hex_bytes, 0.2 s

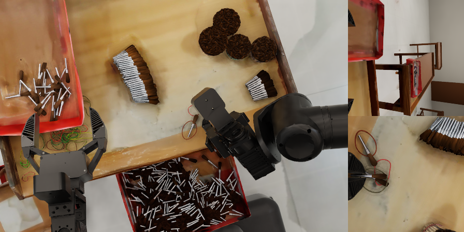R 99 1044 37, -22 94 26, 77 0 64, 6. L -190 837 58, -12 28 95, 99 2 12, 94. Camera 1062, 1 100 5, 100 -1 0

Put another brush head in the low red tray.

8187F97C97FF80280AFFF800800800800800800000
